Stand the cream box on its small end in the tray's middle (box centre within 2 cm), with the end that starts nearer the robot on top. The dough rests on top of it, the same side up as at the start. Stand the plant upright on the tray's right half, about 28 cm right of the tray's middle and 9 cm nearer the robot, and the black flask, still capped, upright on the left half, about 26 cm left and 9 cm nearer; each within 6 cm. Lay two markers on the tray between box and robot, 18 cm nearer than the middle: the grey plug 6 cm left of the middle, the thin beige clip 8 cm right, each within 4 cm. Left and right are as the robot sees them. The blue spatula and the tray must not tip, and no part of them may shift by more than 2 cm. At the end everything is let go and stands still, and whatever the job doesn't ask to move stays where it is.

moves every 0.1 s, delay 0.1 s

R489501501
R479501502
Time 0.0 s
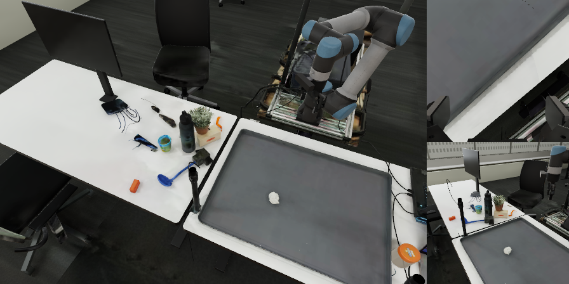C550 R606699471500600499462501593085

R454503504501499500500
R432504505
R413505507501498500500
R400506508
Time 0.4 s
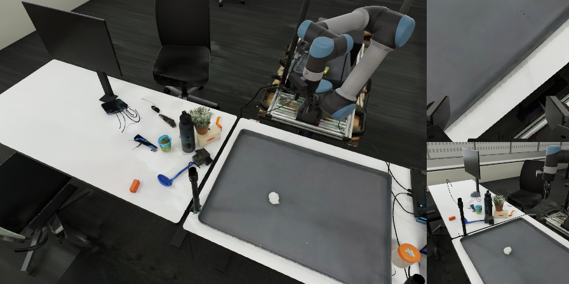C550 R597700471500600500462500592085

R393506509500497500500
R389507510
R387507510500497500500
R386507510
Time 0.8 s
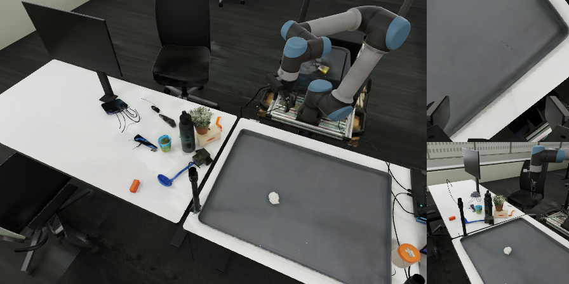C550 R572701473500600500460500592085

R386507510500497500500
R386508510
R386508510500497500500
R386508510
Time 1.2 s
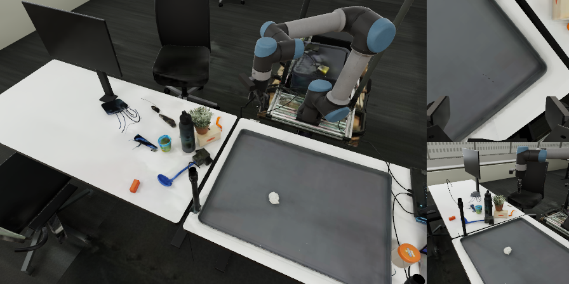C550 R545702475500600500458500591085

R386508510500497500500
R386508510
R386508510500497500500
R387509510
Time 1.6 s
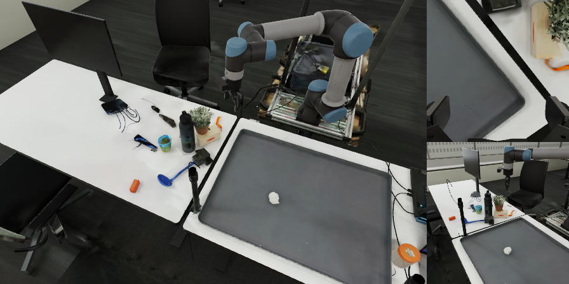C550 R514703478500600500455500590085

R387509510500497499500
R388509510
R397509510500497499500
R407509509
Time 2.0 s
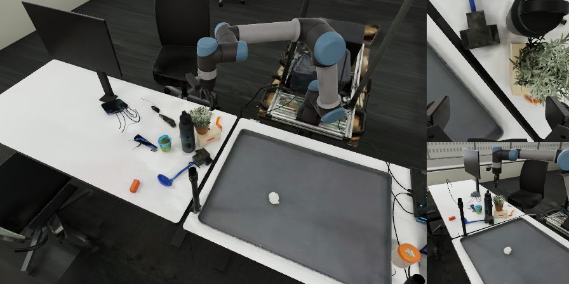C550 R490704480500600500454500589085

R428508507
R445507506
R465506504
R479504503
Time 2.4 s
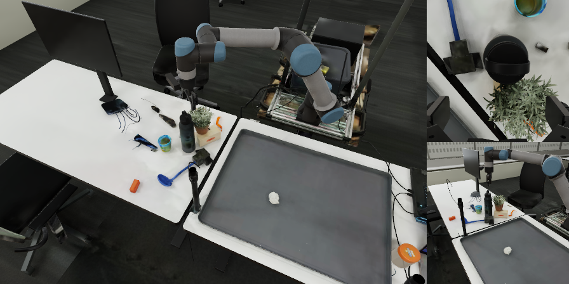C550 R470706482500600500452500588085

R489504502
R495503502
R498503501
R499503501
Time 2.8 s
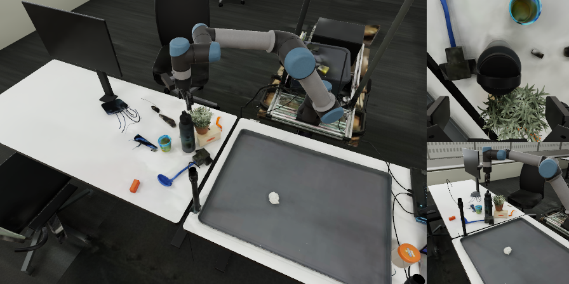C550 R468706482500600500452500588085

R500503501
R500502501
hold
hold
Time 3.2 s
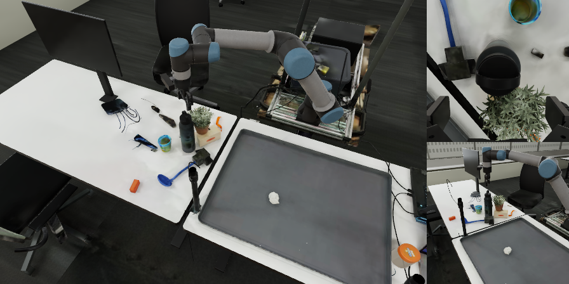C550 R467706482500600500452500588085

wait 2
R500512499
R499523499
R497544498
R496559498
R497561498
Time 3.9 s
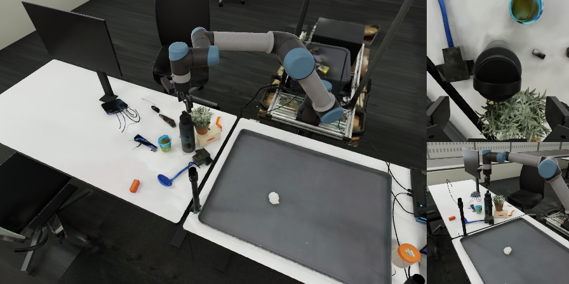C550 R467714482501600500452500588085

R498559498
R499548498
R500539498
R500526498
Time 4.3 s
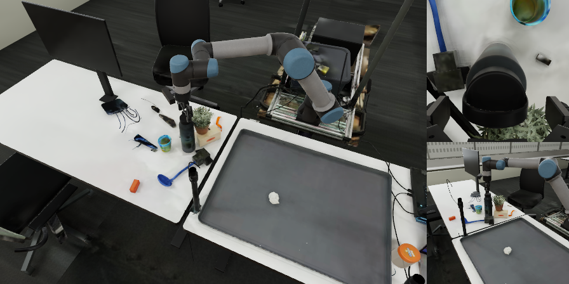C550 R466727482500600500452500588085

R501516498
R501509499
R501505499
R501503498
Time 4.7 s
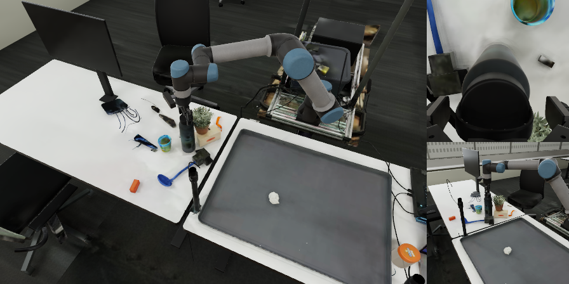C550 R466730482500600500452500588085

R501502498
hold
hold
hold
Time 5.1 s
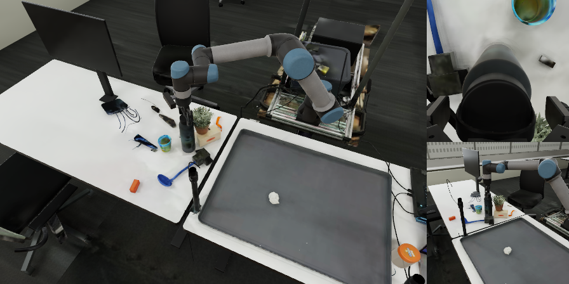C550 R466731482500600500452500588085

hold
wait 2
R499499501500500500460
R499499501500500500460
R499499501500500500460
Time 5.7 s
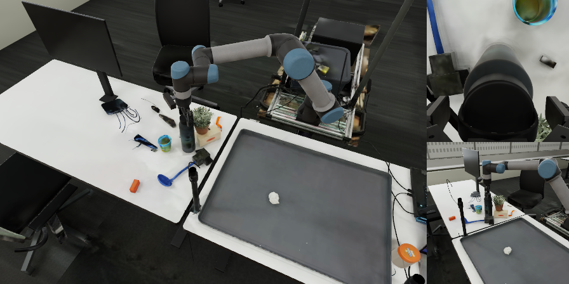C550 R466731481500600500452500588085

hold
R500499501500500500460
R500500501500500500460
R500499501500500500460
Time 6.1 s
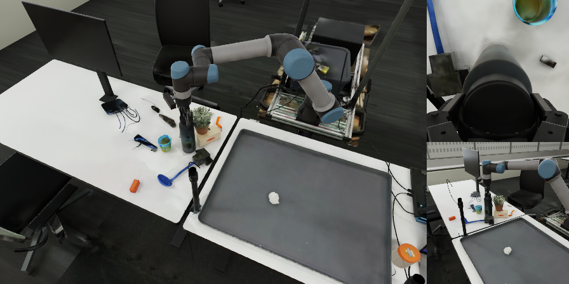C550 R466731481500600500452500588058

R499499501500500500460
hold
hold
hold
hold
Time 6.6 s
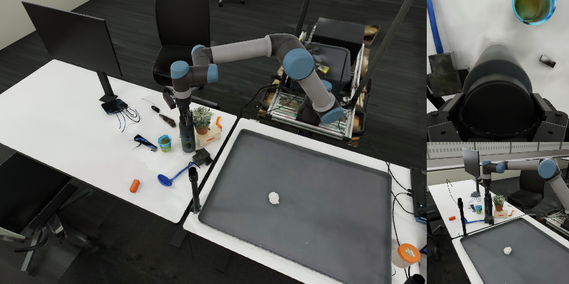C550 R466731482501600500452500588058

R500493499
R500485499
R500469499
R501455499
R501445499
R501440499
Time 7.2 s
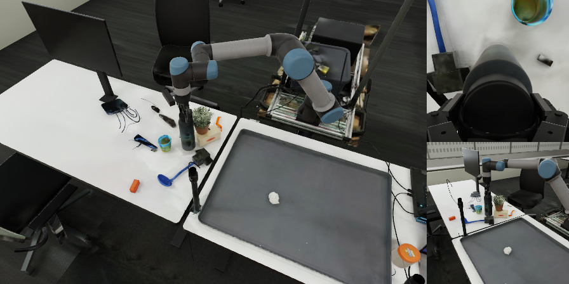C550 R466725482501600500452501588058

R501447500
R501456500
R501471499
R501482499
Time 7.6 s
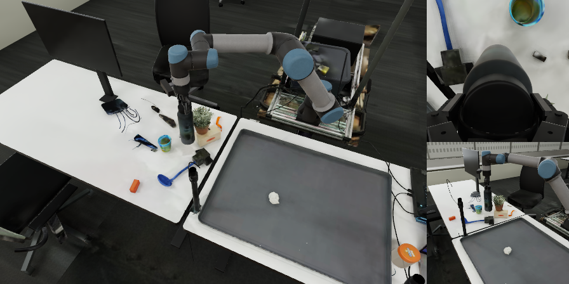C550 R466711482501600500452500588058

R501491499
R500496499
R500498499
hold
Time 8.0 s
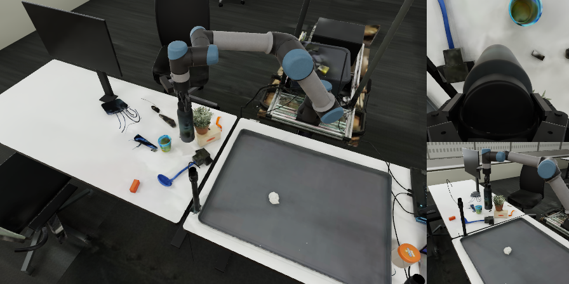C550 R466709482500600500452500588058

hold
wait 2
R511500495
R521500491
R545500482
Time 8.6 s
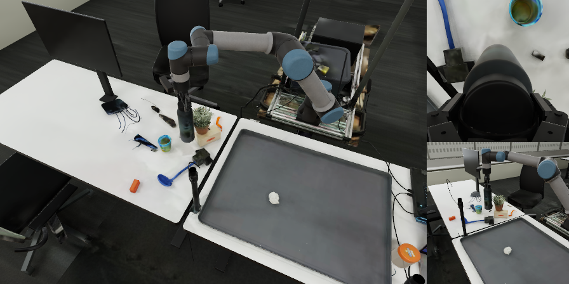C550 R467709481501600500452501588058

R565499474
R584498467
R596498462
R603497460
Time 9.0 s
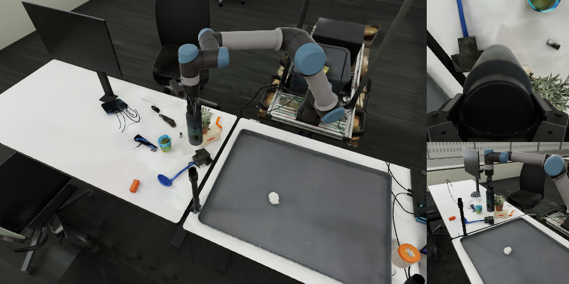C550 R480709476501600500452501588058

R607498459
R608498458
R609498458
R609498458
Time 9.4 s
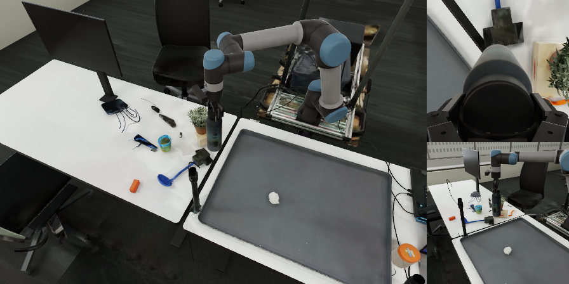C550 R504709465501600500452501588058

R609498458
R609498458
R609499458
R609499458
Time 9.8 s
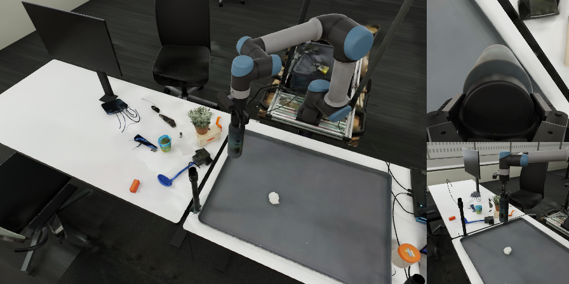C550 R530709454501600500452500588058

R609499458
R609499459
R609499459
R609499459
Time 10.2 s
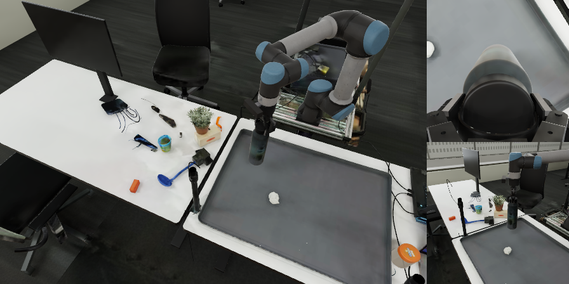C550 R555709444501600500452500588058

R609499459
R609499459
R609499459
R609499459
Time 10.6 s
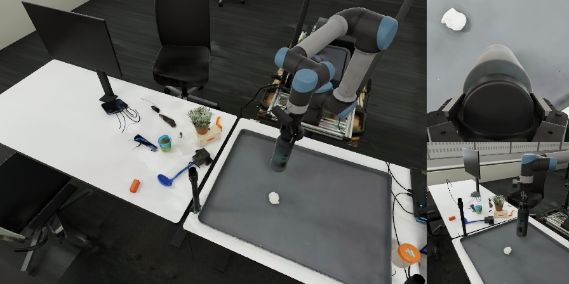C550 R581709433501600500452500588058

R609499459
R609499459
R609499459
R608499458
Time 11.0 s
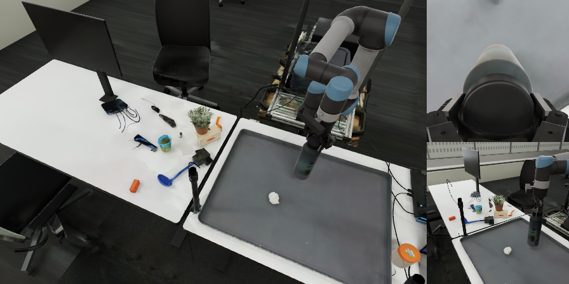C550 R607709423501600500452500588058

R608499458
R608500458
R608500458
R608501458
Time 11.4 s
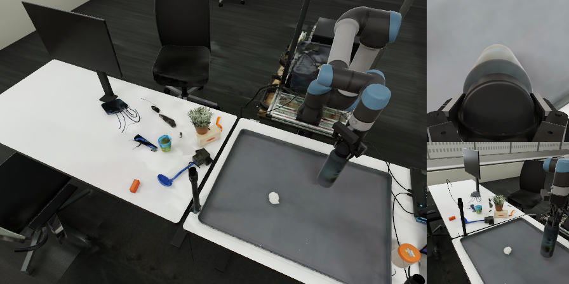C550 R636708411500600500452500588058

R608501458
R598518461
R589534465
R565546475
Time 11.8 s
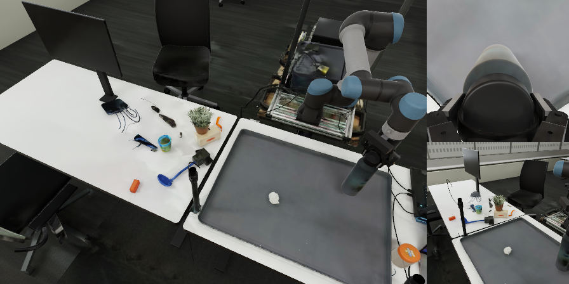C550 R660711401500600500452500588058

R544553483
R526549491
R513544496
R506533499
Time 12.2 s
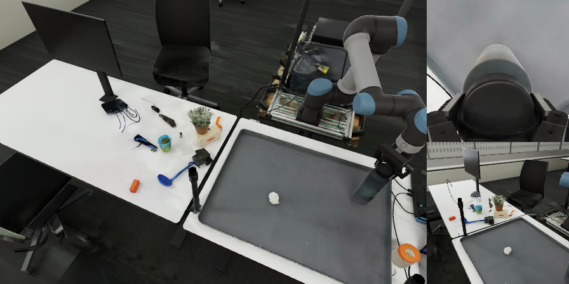C550 R670721396500600500452500588058

R503523500
R501514501500500500527
R501508501501500500527
R500505501501500500527
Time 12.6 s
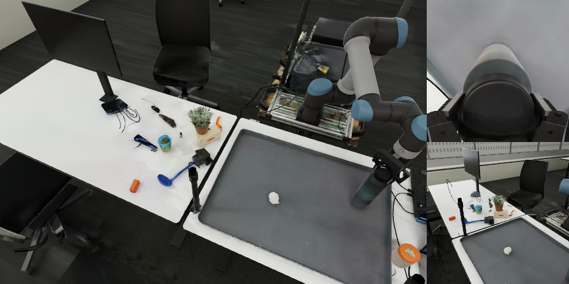C550 R671727396500600500452500588058

R500503501501500500527
R500502501500500500521
R500502501500500500507
hold
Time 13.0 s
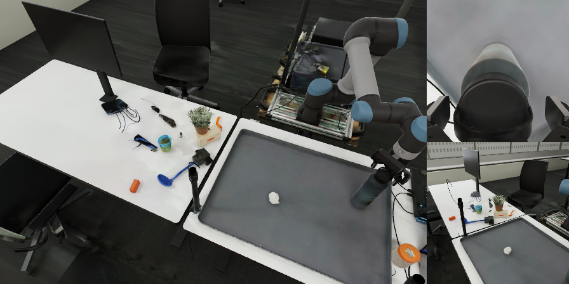C550 R671728396500600500452500588085

hold
hold
hold
hold
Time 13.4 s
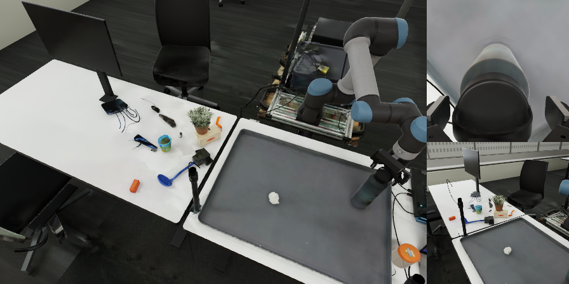C550 R671728396500600500452500588085

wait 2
R494490496
R488482493
R473463486
R459446480
R441449497499500502500
R428458516498500504500
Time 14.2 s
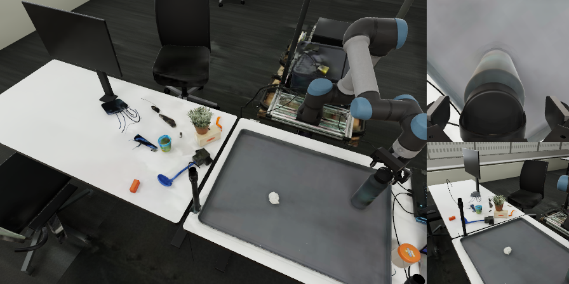C550 R665719393500600500452500588085

R419473539497499506500
R414485555496499507500
R413497565495497509500
R412505570494495511500
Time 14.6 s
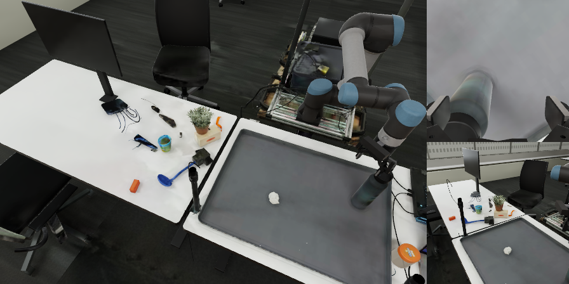C550 R648713401496600498452500587085

R413513572492493513500
R413518572491491514500
R414523572490489516500
R414526572489488516500
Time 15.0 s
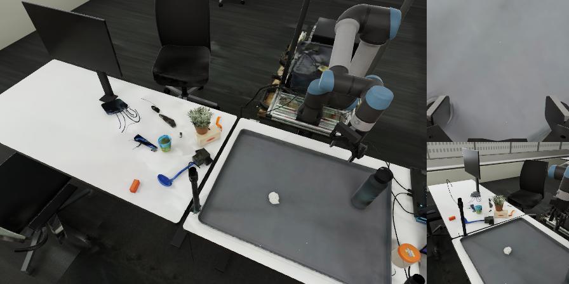C550 R624716420485598490446500584085

R415528572488487517500
R415529572488486517500
R415529572487486517500
R416529571486486517500
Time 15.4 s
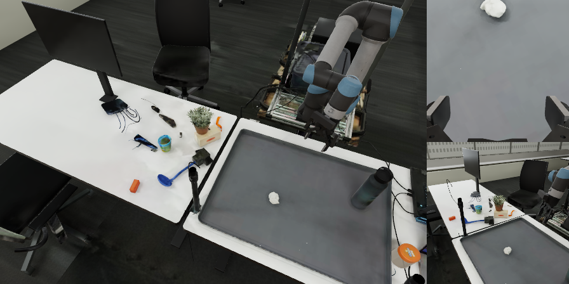C550 R606722435475595480438501579085

R416529571486486516500
R416529571485486516500
R416528571485486516500
R416528571484486516500
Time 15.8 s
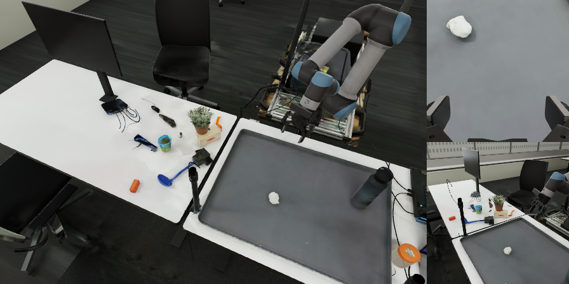C550 R586730451467588466429501571085

R417528571484486515500
R417527572483486515500
R417527572483486514500
R416527572483486514500
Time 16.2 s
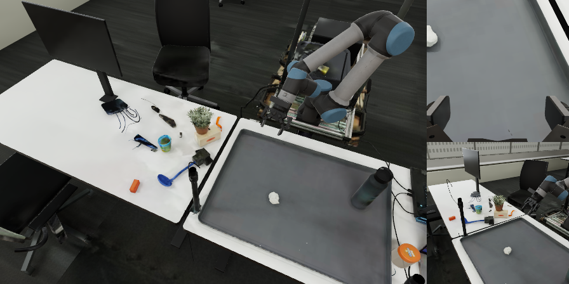C550 R566737468462578450421501561085

R415527571482487513500
R414528570482489512500
R412528568482490512500
R410529567482492511500
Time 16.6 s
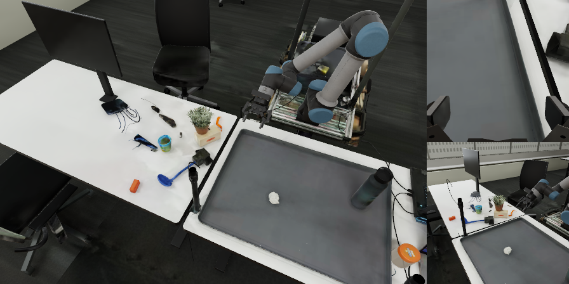C550 R546743485462566436414501552085

R408529565482493510500
R407530563483494510500
R405531560483496509500
R404532558483497509500
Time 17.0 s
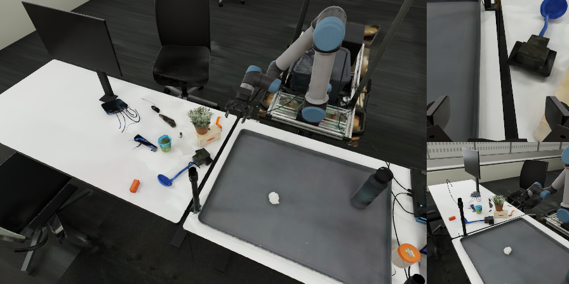C550 R522751501461551423411500545085

R411530552485498508500
R418528546487499507500
R435522536490500505500
R450517528492500504500
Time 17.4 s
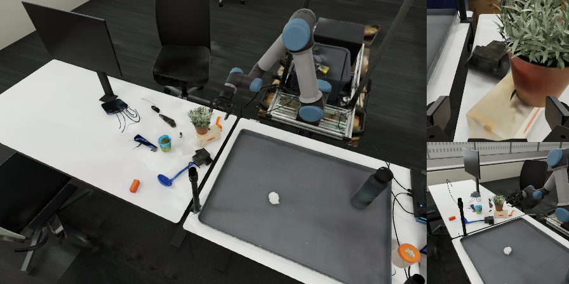C550 R504757512460540418410500544085

R468511518495500502500
R480507512497500501500
R489504507
R494503504
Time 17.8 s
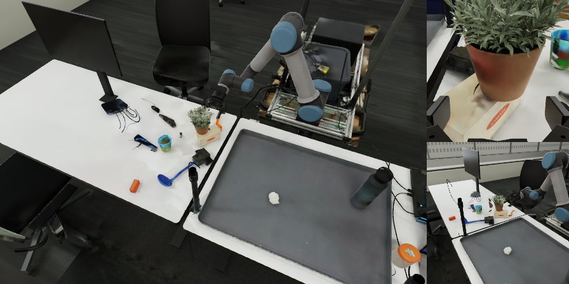C550 R494760517459535416410500543085

R497502503
R498501502
R498501502
hold
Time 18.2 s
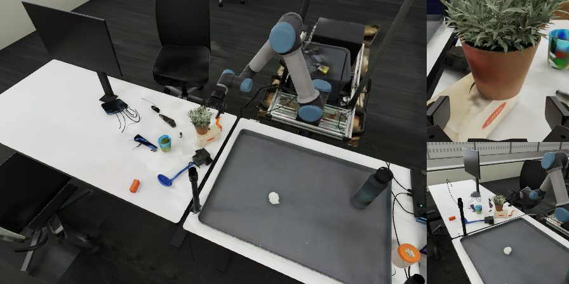C550 R494760518459535416410500543085

hold
hold
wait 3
R496503490
R492507481
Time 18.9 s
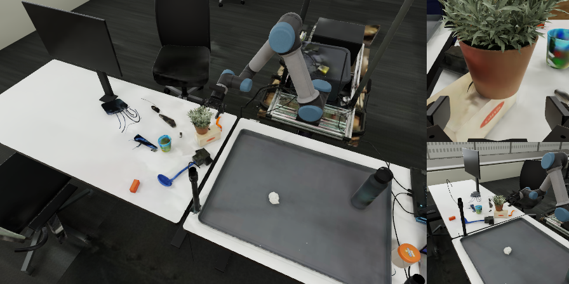C550 R493761518459534416410500544085

R484512465
R478516452
R477515449
R478512450
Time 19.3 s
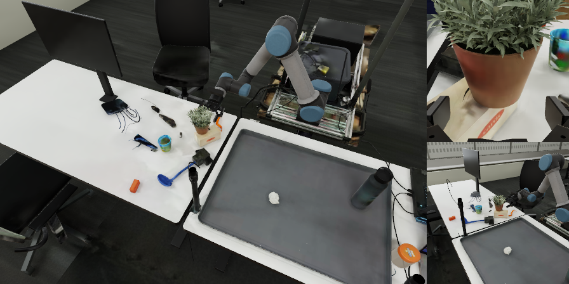C550 R490763512459535416410500544085

R482509459
R486506467
R491504478
R495503486
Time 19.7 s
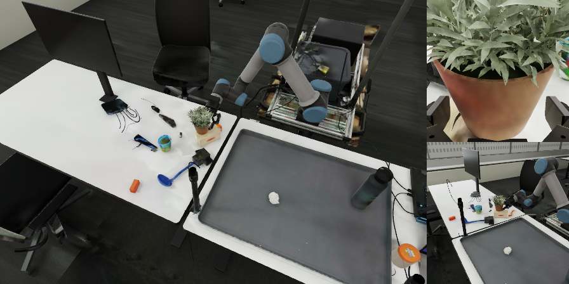C550 R485765501459534416410500544085

R497502492
R499501495
R500501497
hold
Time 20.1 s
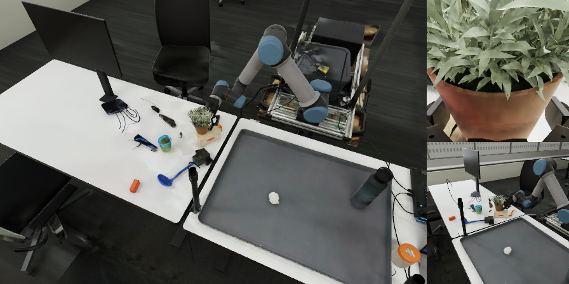C550 R484766499459534416410500544085

hold
hold
hold
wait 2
R500500501500500500460
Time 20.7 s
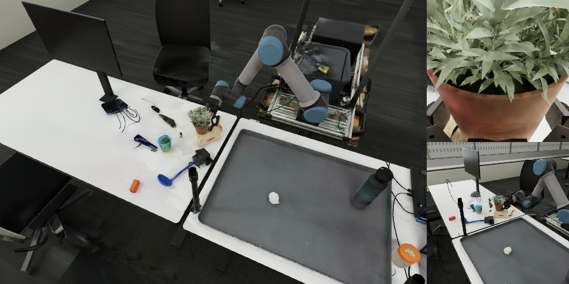C550 R484766499459535416410500544085

R500500501500500500460
R500500501500500500460
hold
R500499501500500500460
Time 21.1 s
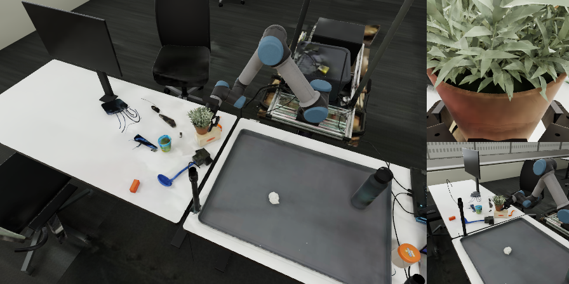C550 R484766499459535415410500544075

R500499501500500500460
R500499501500500500460
R499499500
R499499500
